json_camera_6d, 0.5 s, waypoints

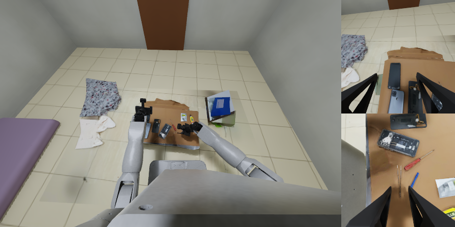R 105 168 900, -49 31 81, 19 -87 45, 39. L -224 -53 846, -6 -39 92, 99 6 9, 89. Base. Camera 958, 0 -47 -89
{"right": {"position": [0.105, 0.168, 0.900], "rotation": [-0.850, -0.374, -0.371, 0.188, -0.873, 0.450], "gripper": 0.039}, "left": {"position": [-0.224, -0.053, 0.846], "rotation": [0.087, -0.917, -0.388, 0.994, 0.056, 0.090], "gripper": 0.089}, "base": [0.000, 0.000, 0.000]}

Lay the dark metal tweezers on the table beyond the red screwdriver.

{"right": {"position": [0.101, 0.185, 0.919], "rotation": [-0.854, -0.370, -0.365, 0.178, -0.868, 0.462], "gripper": 0.040}, "left": {"position": [-0.224, -0.053, 0.846], "rotation": [0.088, -0.917, -0.389, 0.994, 0.057, 0.091], "gripper": 0.089}, "base": [0.000, 0.000, 0.000]}
